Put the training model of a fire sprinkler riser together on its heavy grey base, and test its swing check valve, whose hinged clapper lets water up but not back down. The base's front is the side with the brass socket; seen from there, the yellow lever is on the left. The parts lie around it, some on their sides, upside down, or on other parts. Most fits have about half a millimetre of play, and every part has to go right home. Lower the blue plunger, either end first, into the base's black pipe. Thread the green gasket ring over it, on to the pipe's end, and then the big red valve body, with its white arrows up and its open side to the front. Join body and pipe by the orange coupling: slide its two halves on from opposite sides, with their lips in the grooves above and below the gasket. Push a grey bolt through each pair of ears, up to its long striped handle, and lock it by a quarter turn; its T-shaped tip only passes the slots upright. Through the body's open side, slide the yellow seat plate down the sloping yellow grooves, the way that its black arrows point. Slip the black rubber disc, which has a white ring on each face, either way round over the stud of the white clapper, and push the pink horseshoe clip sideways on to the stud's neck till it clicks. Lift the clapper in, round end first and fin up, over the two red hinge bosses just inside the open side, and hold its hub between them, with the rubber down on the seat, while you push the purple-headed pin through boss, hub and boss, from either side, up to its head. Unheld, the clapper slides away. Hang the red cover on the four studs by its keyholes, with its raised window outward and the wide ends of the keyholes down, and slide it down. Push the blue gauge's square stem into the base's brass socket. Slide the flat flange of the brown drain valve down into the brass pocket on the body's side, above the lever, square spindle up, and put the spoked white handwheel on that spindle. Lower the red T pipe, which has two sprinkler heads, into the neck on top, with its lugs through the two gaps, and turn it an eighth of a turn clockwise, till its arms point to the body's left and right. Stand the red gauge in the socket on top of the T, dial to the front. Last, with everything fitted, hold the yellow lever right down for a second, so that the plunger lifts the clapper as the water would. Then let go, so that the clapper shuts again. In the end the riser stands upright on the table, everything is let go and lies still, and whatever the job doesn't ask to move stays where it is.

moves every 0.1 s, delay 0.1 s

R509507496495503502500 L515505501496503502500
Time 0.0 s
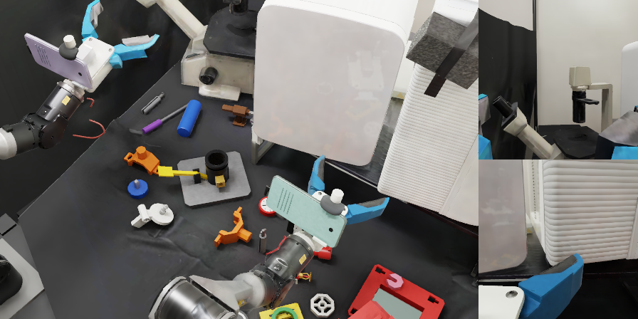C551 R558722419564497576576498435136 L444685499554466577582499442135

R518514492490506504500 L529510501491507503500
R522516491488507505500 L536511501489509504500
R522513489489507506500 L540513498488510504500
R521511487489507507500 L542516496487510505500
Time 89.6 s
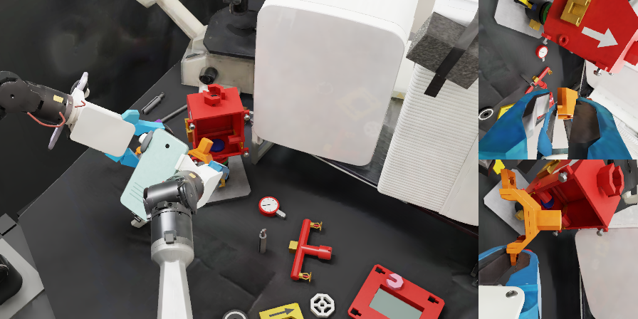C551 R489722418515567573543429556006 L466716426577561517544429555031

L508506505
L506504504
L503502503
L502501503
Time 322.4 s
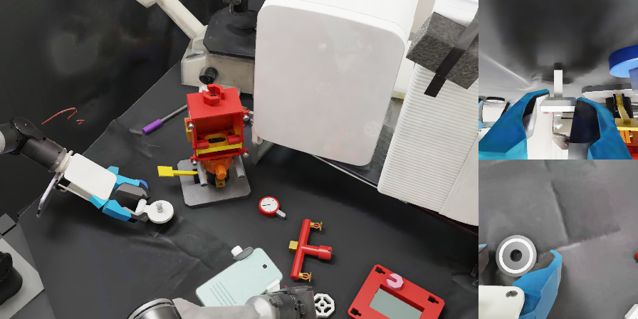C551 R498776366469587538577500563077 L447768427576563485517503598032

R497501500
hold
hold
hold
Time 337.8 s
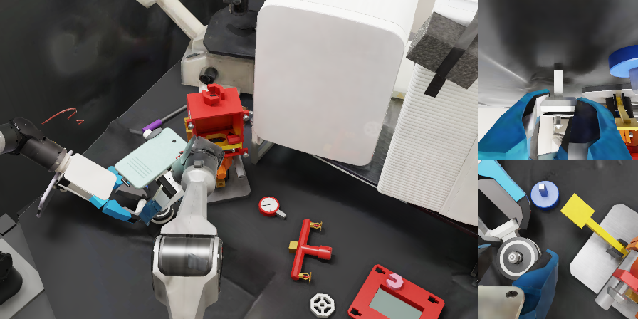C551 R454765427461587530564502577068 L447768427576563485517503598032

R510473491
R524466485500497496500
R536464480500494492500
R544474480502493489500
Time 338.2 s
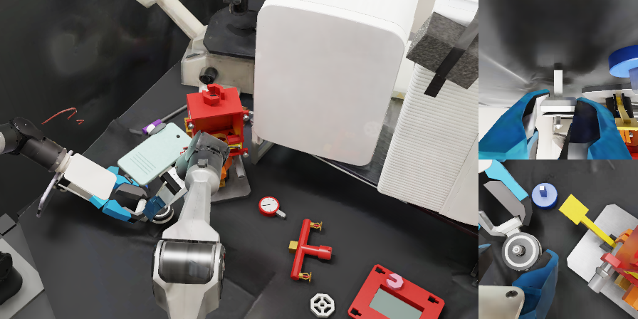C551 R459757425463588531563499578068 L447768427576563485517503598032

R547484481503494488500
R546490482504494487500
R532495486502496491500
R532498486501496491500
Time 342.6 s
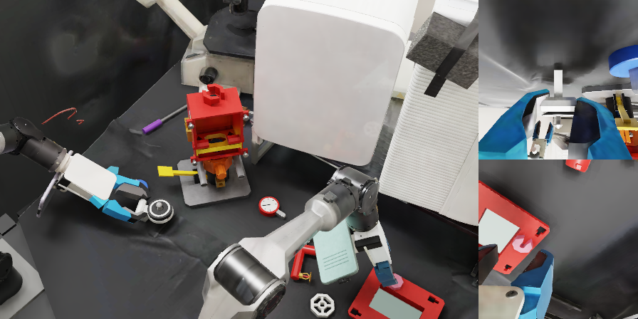C551 R576760387532594508486497599054 L447768427576563485517503598032

R516505496498497496500
R515505496498498496500
R514505496498498496500
R514505496497498496500
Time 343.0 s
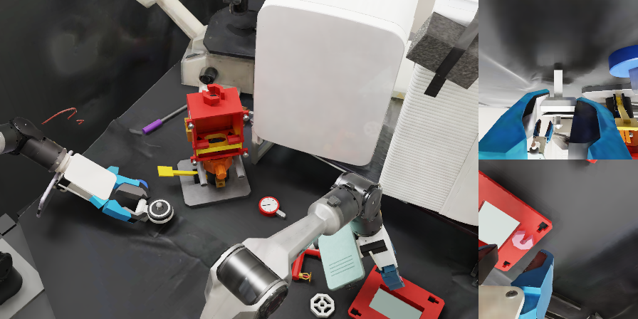C551 R578761387534594508484498599054 L447768427576563485517503598032

R513504497498498497500
R510503497498498498500
R508501497
R506501498
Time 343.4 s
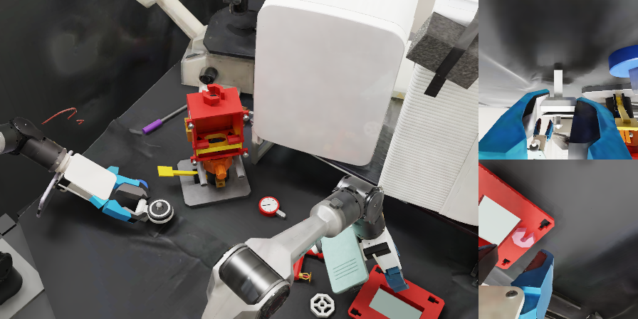C551 R581762386535593507482499598054 L447768427576563485517503598032

R505501498
R505501498
R505500499
R504499499
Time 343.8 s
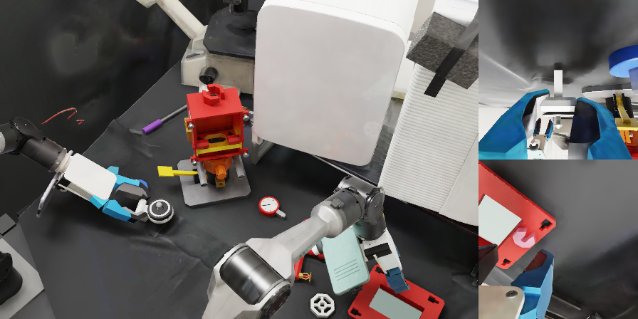C551 R581763386535593507482500598054 L447768427576563485517503598032

R503499500
R502498500
R501498501
R501498501
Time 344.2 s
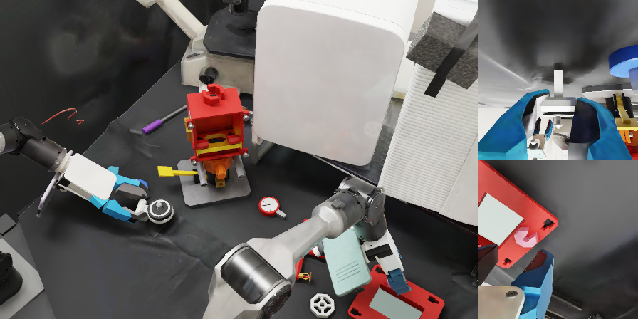C551 R582763385536593506481501598054 L447768427576563485517503598032

R501498501
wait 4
R502506502500500499493
R503510503500500499493
R503512502
R500515501
R499515499
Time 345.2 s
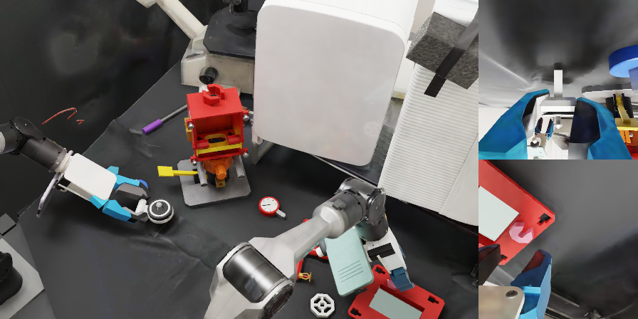C551 R584764387538592507480501598047 L447768427576563485517503598032

R499514499
R499514499
R499512498
R499512498
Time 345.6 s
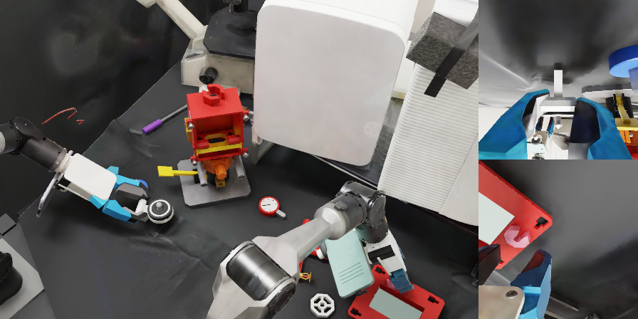C551 R585767387538592507480501598047 L447768427576563485517503598032

R499511498
R498509497
R497508496
R497506496
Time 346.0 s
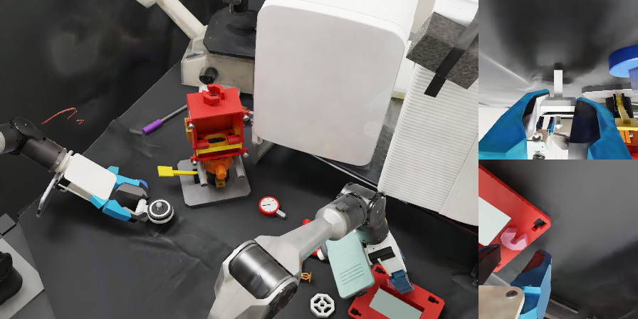C551 R585769388538592507480501598047 L447768427576563485517503598032

R497506496
R497506496
R497506496
R498504497
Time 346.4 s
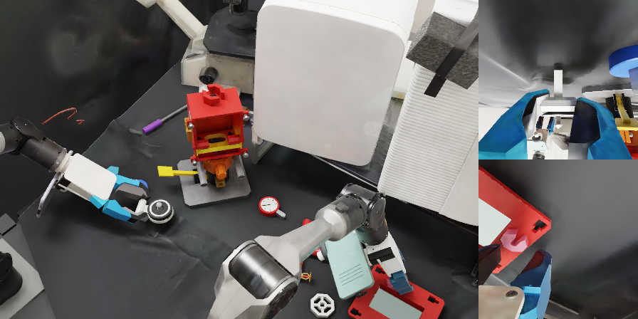C551 R585769387537593507480501598047 L447768427576563485517503598032

R499503498
hold
hold
hold
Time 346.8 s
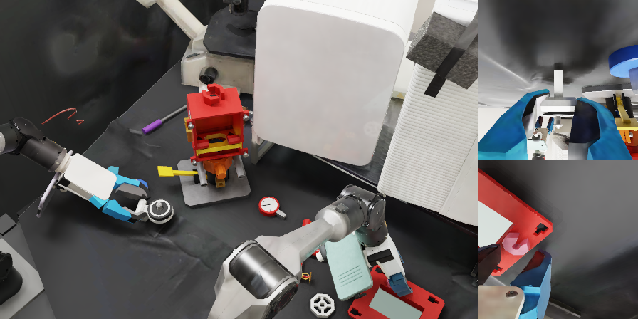C551 R584770387537593506481501598047 L447768427576563485517503598032

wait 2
R498501500
R497502499
R497502499
R498500501
R498499501
R498498501
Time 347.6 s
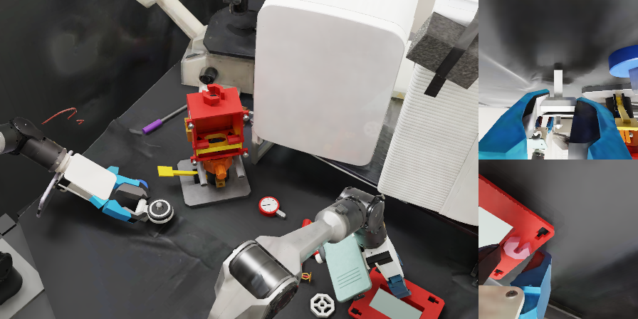C551 R584771386537593506481501598047 L447768427576563485517503598032

R497498501
R497498500
R498498500
R498499500
hold
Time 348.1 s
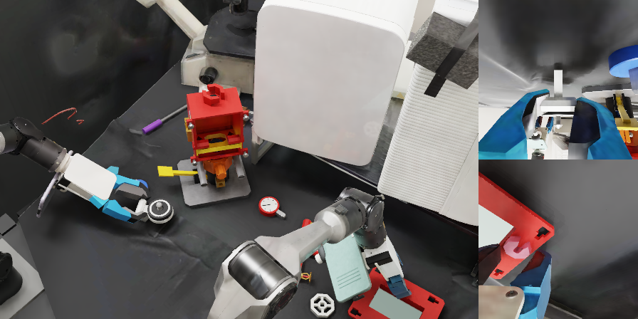C551 R584771386537593506481501598047 L447768427576563485517503598032

hold
R499499500500500500460
R500500500500500500460
R500499500501500500469
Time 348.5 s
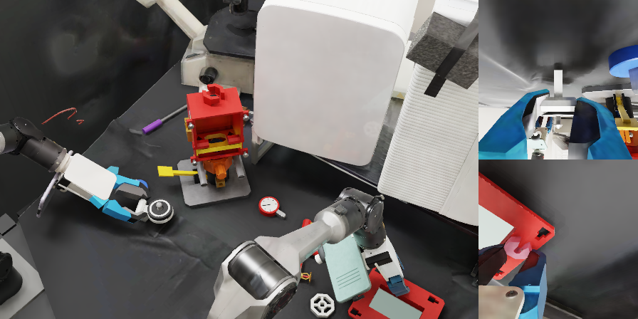C551 R584771386537593506481501598031 L447768427576563485517503598032

R500499500501500500470
R500499501500500500470
R500499502501500500470
R500486501
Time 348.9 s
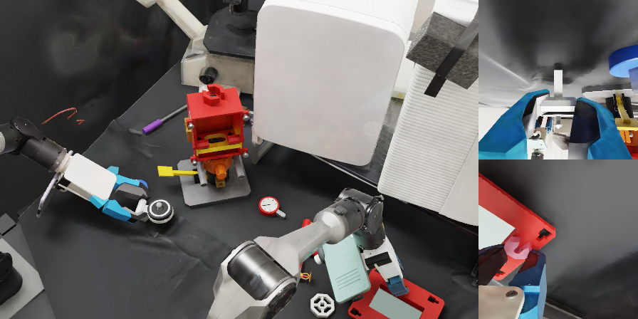C551 R583771386537593506481501598030 L447768427576563485517503598032

R501472500
R490460504500496500490
R479454508500491500490
R467465511500488500490
R459476515500487500490
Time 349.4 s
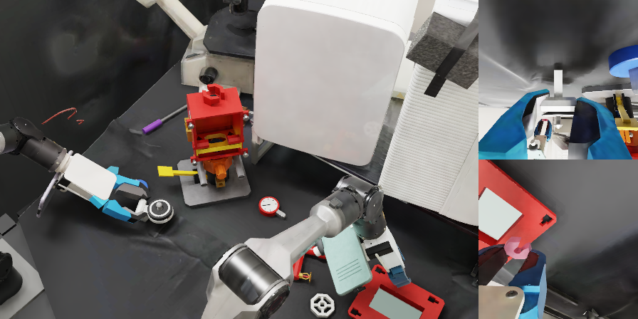C551 R581760387537592508477501597030 L447768427576563485517503598032

R456485517500487501490
R468493510499491501490
R468495509499491501490
R464495511499490501490
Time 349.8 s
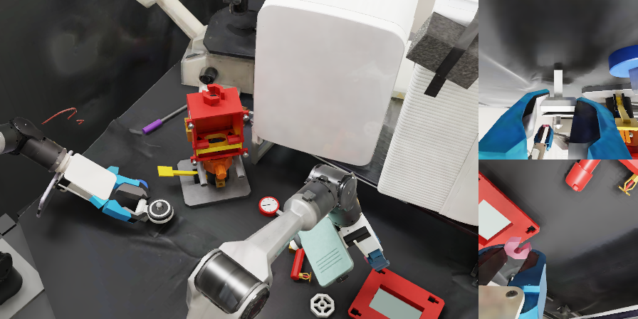C551 R569754392536592513465501593030 L447768427576563485517503598032

R459493512499489501490
R469494510499492501490
R469495509499492501490
R464496510499491501490
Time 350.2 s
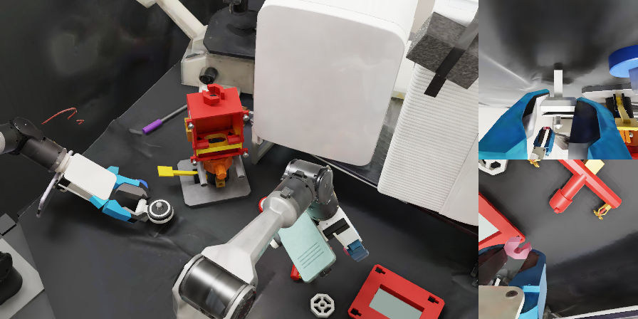C551 R559752396535592516455502589030 L447768427576563485517503598032

R459496511499490501490
R468497509499492501490
R469497508500493501490
R466497509500492501490
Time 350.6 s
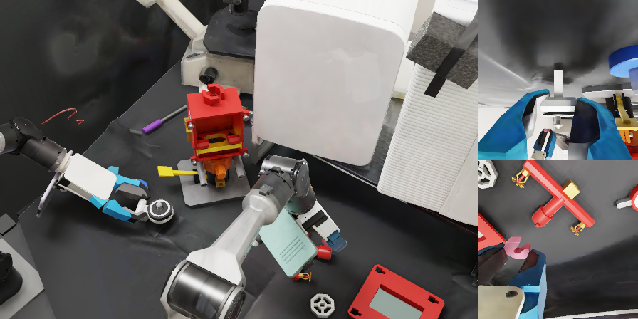C551 R548751401533592519446502584030 L447768427576563485517503598032

R460496511499491501490
R469497509499493501490
R469497507499493501490
R466497508499492501490
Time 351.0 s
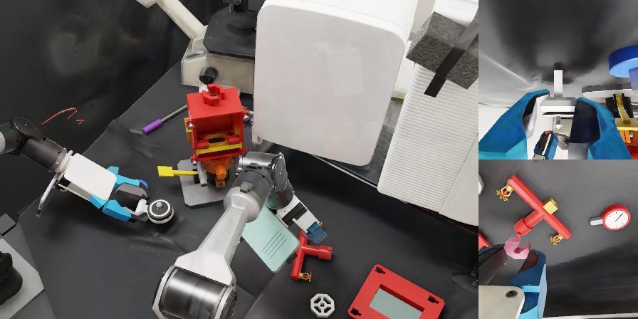C551 R536750405530593522437502578030 L447768427576563485517503598032

R460497509499491501490
R470498507499493500490
R470498507500494500490
R466498508499493500490
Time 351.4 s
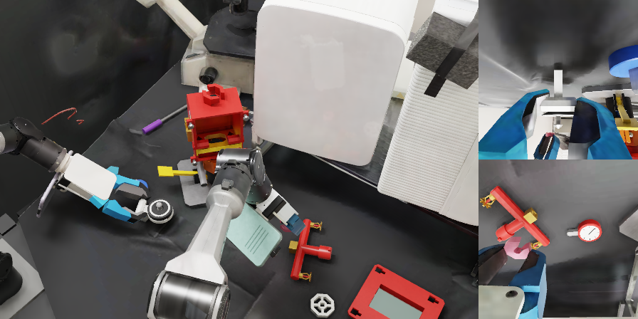C551 R525749409528593525430502571030 L447768427576563485517503598032

R462497510499491500490
R472497507499493500490
R473496508500493500490
R469495511500492500490
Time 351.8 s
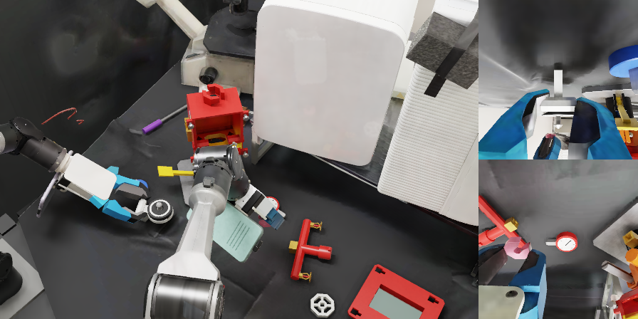C551 R515749412525593526424502565030 L447768427576563485517503598032

R462495513500491500490
R472495510500493500490
R472498510499493500490
R469500511499492499490
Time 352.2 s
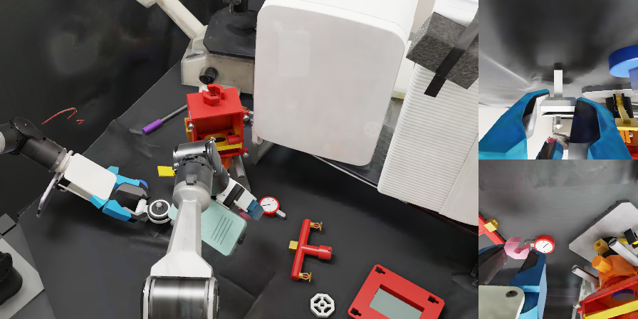C551 R504747416522593530418501558030 L447768427576563485517503598032

R462501513499491499490
R471502510499493499490
R472502510499493500490
R470502512499492499490
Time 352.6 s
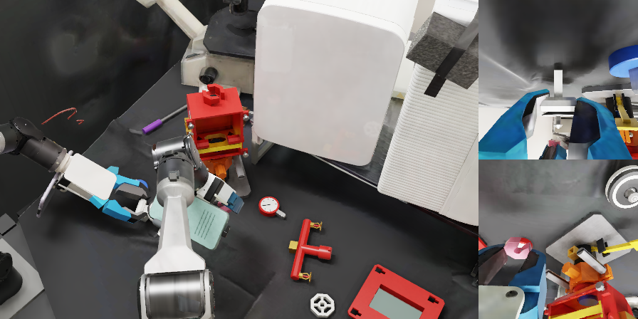C551 R492748420519593532413501549030 L447768427576563485517503598032

R463502514499490499490
R472502510499493499490
R472503510499492499490
R468504511499491499490
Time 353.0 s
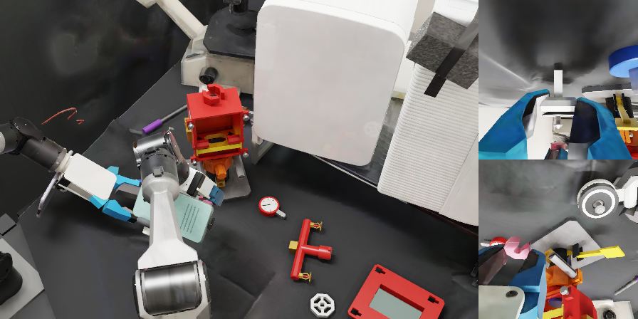C551 R482748424516593534409501541030 L447768427576563485517503598032

R463504514499489499490
R472503510499492499490
R472506510498491499490
R471509510498491499490
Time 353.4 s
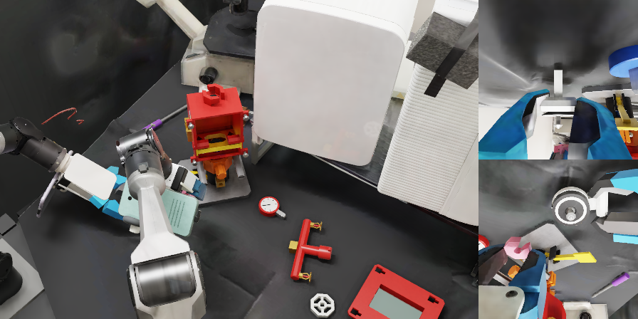C551 R472749429513593535405502531030 L447768427576563485517503598032

R471510510498490499490
R473510508498491500490
R478507508499492500490
R484509507499495500490
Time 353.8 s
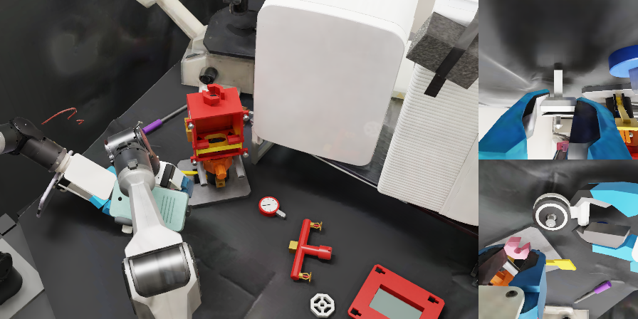C551 R465752431511593534403504523030 L447768427576563485517503598032

R489511506500496501490
R492511505500497501490
R493511505501497501490
R494512503
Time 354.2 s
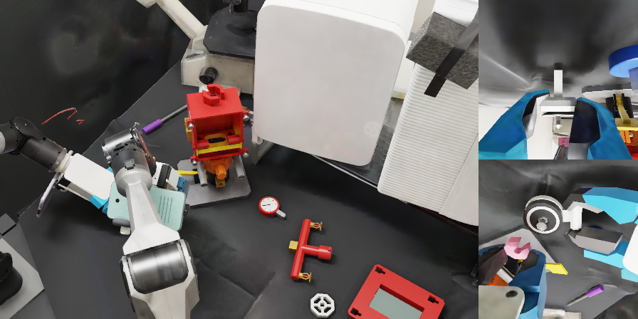C551 R463754432510593535402503520030 L447768427576563485517503598032

R494513503
R494512503
R495510503500498501490
R496508503
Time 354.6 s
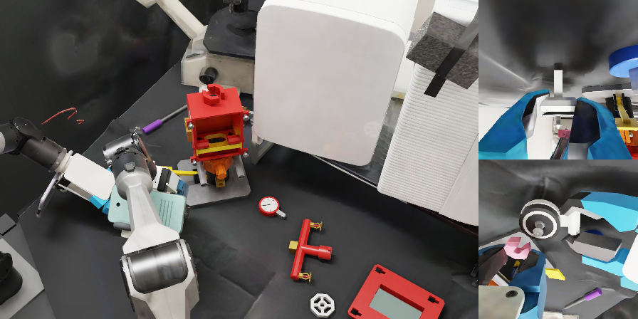C551 R462757432510593535402503519030 L447768427576563485517503598032

R496506503
R496505502
R496505502
R496504502
R496504502
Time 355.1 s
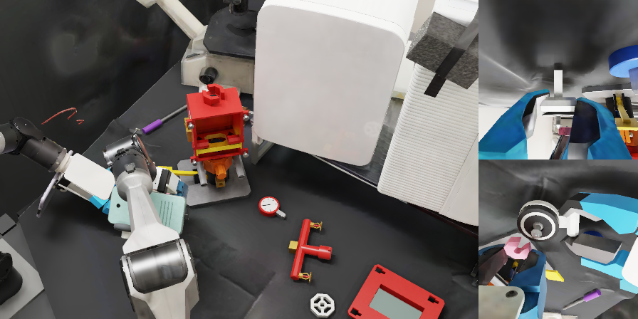C551 R462758432509593535402503518030 L447768427576563485517503598032

R497503501
R498501501
hold
hold
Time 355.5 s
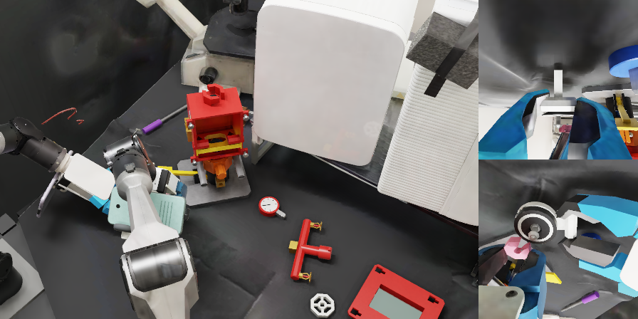C551 R461759433509593535402502517030 L447768427576563485517503598032

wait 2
R498501500
R497503500501500499490
R496503499
R496504499502500498490
R499504499
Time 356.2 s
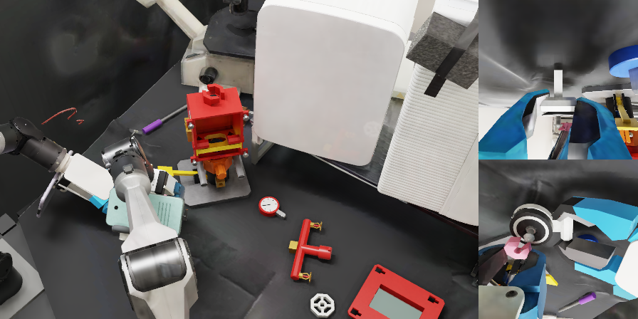C551 R459760432508593535401502516030 L447768427576563485517503598032

R502505500
R503504501
R503505502
R503505501
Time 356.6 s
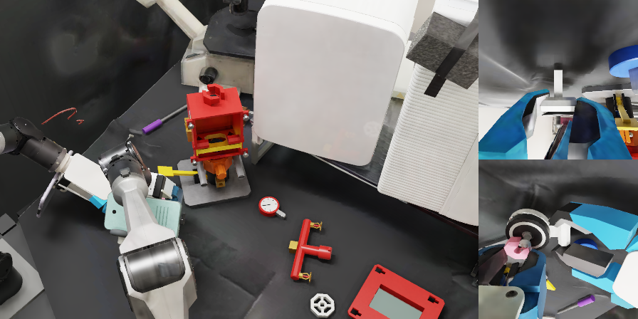C551 R459762432509593536401503516030 L447768427576563485517503598032

R503506501
R500500500500500500490
R500500500
hold
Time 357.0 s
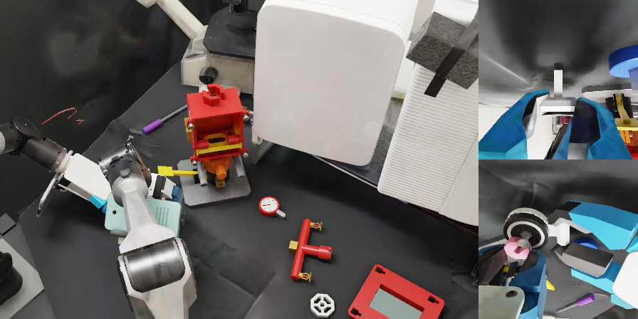C551 R459762433509592537401503516030 L447768427576563485517503598032

hold
R501500498
R502501497
R501501496
R500500496
R499501495
R499501494
R499501494
R499501495
R499501495
R499501495
R499501495
R499501496
R500501497
R500501498
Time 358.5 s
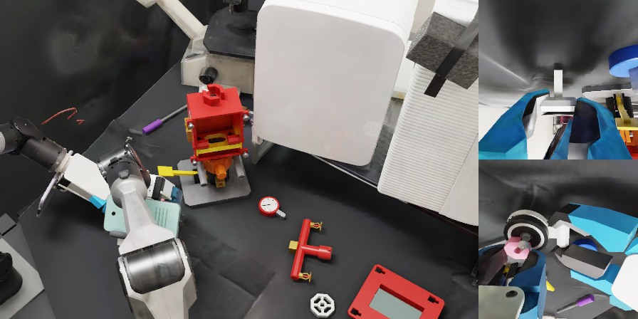C551 R459762432509592537401503516030 L447768427576563485517503598032

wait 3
R498500497
R497499496
R496500495
R495500495
R495499496
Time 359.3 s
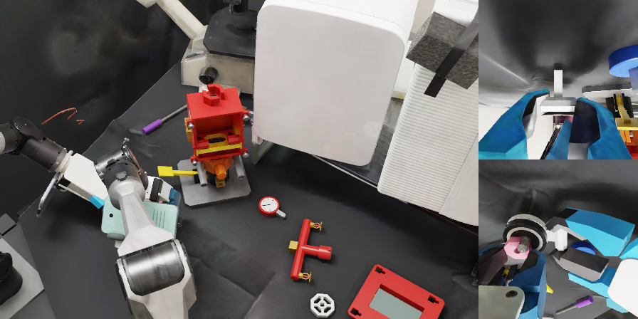C551 R458762431509593537401503517030 L447768427576563485518502598032

R493500495
R492500494
R494500495
R495500495
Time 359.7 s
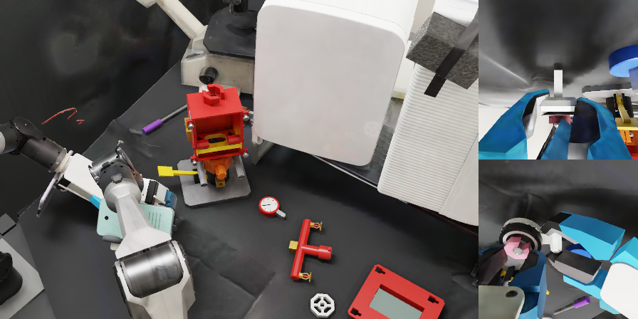C551 R455762429509593537401503516030 L447768427576563485517503598032

R495500496
R494500495
R492500494
R493500495
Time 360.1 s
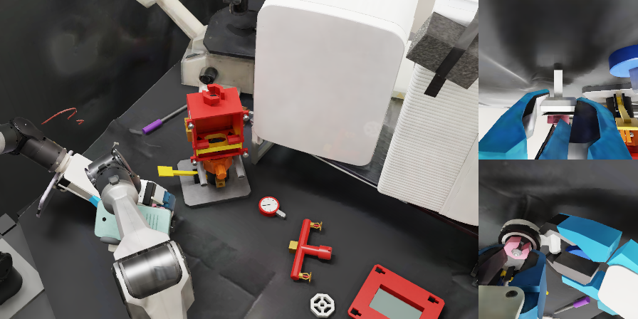C551 R455762429510592538402504517030 L447768427576563485518502598032

R493499495
R494499497
R496499498
R497499500
R499499501
hold
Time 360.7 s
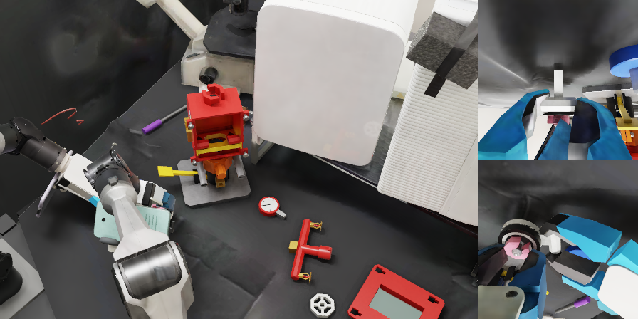C551 R455762429511592538402504517030 L447768427576563485518502598032

hold
hold
hold
hold
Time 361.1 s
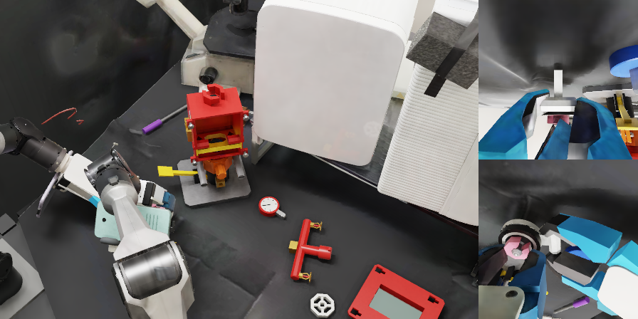C551 R455762429510592537401504516030 L447768427576563485518503598032

hold
hold
hold
hold
